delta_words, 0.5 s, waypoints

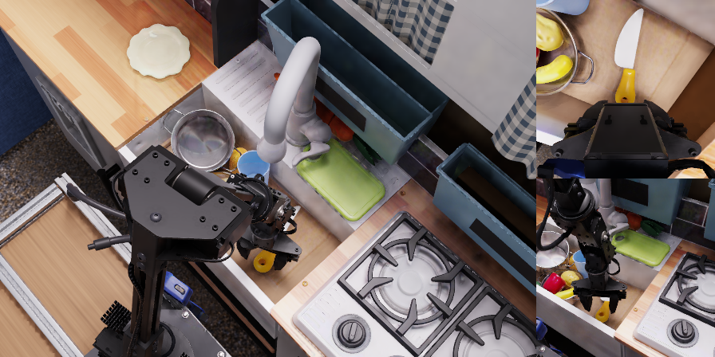R -6 887 276, -2 100 -6, 93 0 -36, 40. Camera 844, 0 92 40, 100 0 0

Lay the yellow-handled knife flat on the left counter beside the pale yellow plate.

R right 1 down 14 away 5 tipaway 0 open 1
